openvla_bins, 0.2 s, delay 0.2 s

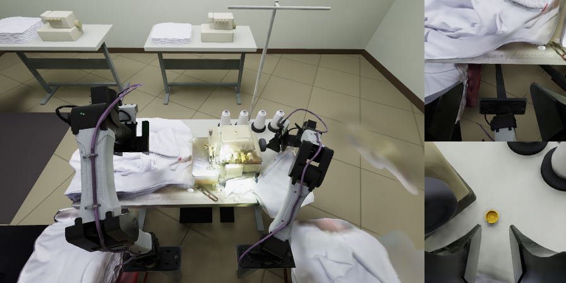R 297 10 991, -75 -13 64, 59 -56 58, 36. L -267 34 652, -1 21 98, 100 -4 2, 87. Camera 829, 2 -63 -77

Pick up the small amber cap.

128 128 128 128 128 128 105 128 128 128 128 128 128 255
